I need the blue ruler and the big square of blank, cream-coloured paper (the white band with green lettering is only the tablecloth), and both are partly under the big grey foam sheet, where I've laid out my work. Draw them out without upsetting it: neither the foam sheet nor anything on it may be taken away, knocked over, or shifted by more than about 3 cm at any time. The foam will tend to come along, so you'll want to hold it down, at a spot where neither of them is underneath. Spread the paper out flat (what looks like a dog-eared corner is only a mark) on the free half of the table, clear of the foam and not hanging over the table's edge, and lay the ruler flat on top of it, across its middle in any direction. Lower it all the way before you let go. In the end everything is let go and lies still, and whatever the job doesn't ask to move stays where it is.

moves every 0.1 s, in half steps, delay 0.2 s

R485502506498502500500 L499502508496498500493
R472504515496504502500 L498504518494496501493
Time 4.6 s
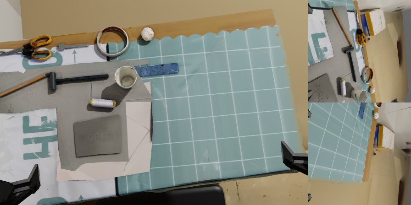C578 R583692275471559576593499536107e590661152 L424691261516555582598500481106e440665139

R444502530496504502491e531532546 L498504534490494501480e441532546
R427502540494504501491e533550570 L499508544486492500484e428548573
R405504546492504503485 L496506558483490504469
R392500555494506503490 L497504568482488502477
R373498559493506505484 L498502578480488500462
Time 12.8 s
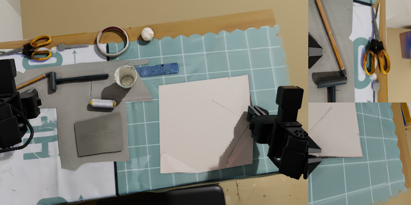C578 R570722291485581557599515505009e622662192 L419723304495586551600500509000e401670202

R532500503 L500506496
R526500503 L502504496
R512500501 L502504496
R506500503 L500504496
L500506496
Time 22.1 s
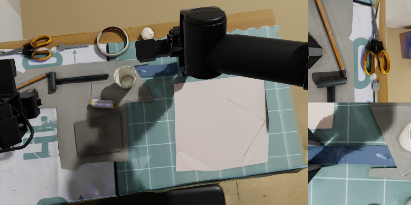C578 R526724323500600501489499599030e581628279 L419723304495586551600500509000e401670202

R586500507 L502504496
R589498510 L500504496
R589498510 L500504496
R589498510 L502506496
R589498510 L502506496
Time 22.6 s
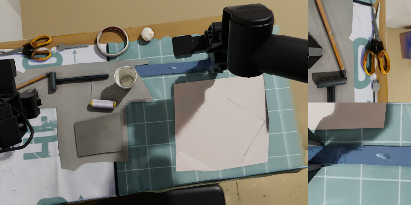C578 R547724325499600500489500599030e596626274 L419723304495586551600500509000e401670202

R589498510 L500506496
R591500510e550504467 L500506496
R582498509e543508470 L502506496
R566500505 L502504496
R544492505 L502504496
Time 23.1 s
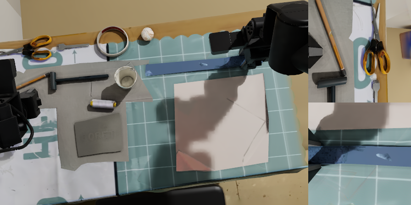C578 R568724327500600500489500599030e608624267 L419723304495586551600500509000e401670202

R532488503 L500504496
R511480489500490500490 L500506496
R497476475500480500490 L502506496
R488476461500470500490 L502506496
R487480454500462498490 L500504496
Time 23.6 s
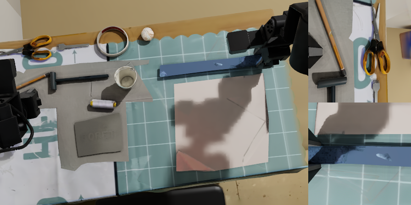C578 R573721325500600500482500598030e614623263 L419723304495586551600500509000e401670202

R485490448500454498490 L500504496
R484496446500450500490 L502506496
R486500442498448500490e525504473 L502504496
R488502444498448500490e523506474 L502504496
R487512454498460502490 L500506496
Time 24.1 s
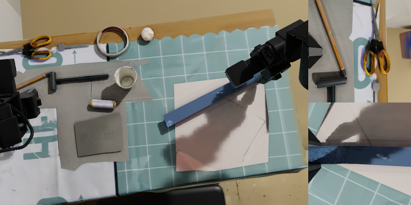C578 R569718313501600500443501582030e619620258 L419723304495586551600500509000e401670202

R491518467498470500490 L500506496
R498524482500486500490 L502506496
R499528490 L502504496
R501518494 L502504496
R502508498 L500506496
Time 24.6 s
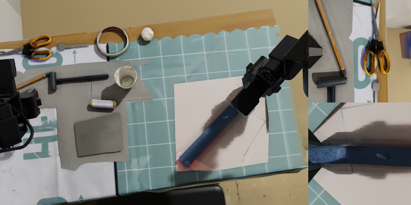C578 R567722306500600500427500568030e621621256 L419723304495586551600500509000e401670202

L500506496
L502506496
L502504496
L500504496
L500504496
L502506496
R500504500 L502506496
R500508500 L502506496
R500510498 L502506496
R500508498 L500506496
R500508498 L502506496
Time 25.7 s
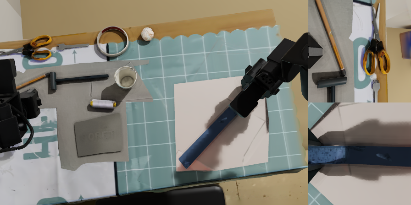C578 R567724306500600500427500568030e621622257 L419723304495586551600500509000e401670202

R500510500 L502504496
R500510500 L500504496
R500500500 L500504496
L502504496
L502506496
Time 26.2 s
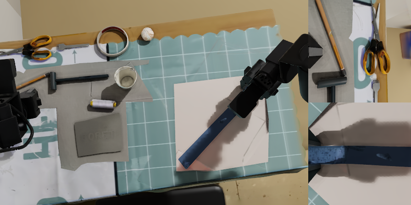C578 R567725305500600500427501568030e620623257 L419723304495586551600500509000e401670202

R500496500 L500506496
R502496498 L503506494
R502496498 L503506494
L502504496
L502504496
L500504496
L500506496
L502506496
L502506496
R500500500500500500515 L502506496
R500500500500500500515 L501506494
R500500500500500500513 L501506494
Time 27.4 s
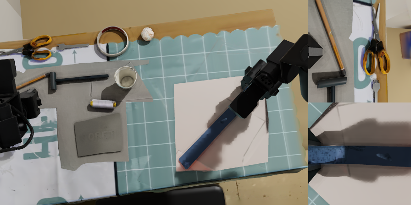C578 R567725305500600500427501568031e621623257 L419723304495586551600500509000e401670202

L502506496
L502506496
L502506496
L502506496
R500494500 L502500496
R500490500 L502494496
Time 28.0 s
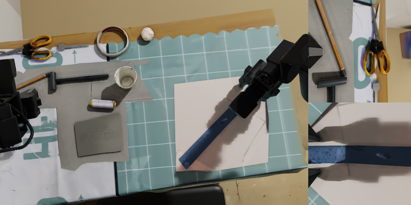C578 R567725305500600500427501568044e621622256 L419723304495586551600500509000e401670202

R500476502 L503476494
R500464502 L500460496
R499446510502500500509 L498438496504500500522
R502436514502500502509 L499426490504500500522
R504440519502500502518 L500432486502500500538
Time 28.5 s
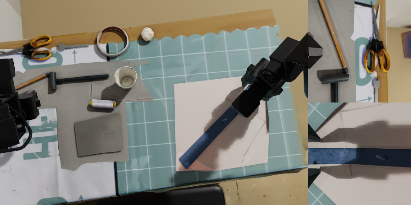C578 R568718305501600499427502568047e622620255 L420717302495587549600500509003e399669202

R506448519502500500514 L498442486502500500525e472470495
R504462515502500500514 L499458490502500502524e473470493
R503474512502500502508 L497470492502500502512
R501488506 L502486496500502500507
R500494504 L500492500
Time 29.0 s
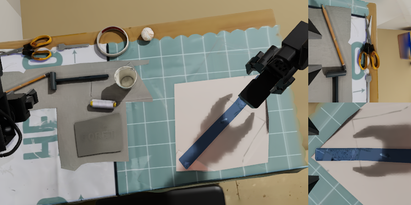C578 R570707308501600499427501568069e624617253 L420705298495587550600500509048e395665201

R500496502 L500496502
R498496502
R498498502
hold
hold
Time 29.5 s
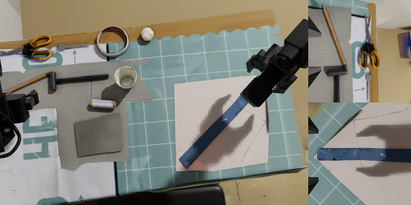C578 R570707308500600500427501568070e625616252 L420704298495587550600500509049e395664201

hold
hold
hold
hold
hold
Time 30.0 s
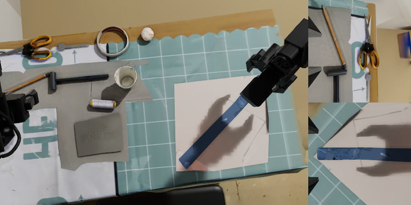C578 R570706308500600500427500568070e625616252 L420704298495587550600500509049e395664201

hold
hold
hold
hold
hold
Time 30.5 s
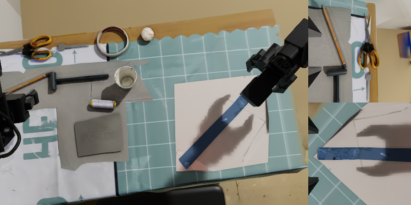C578 R570706308500600500427500568070e625616252 L420704298495586550600500509049e395664201

done
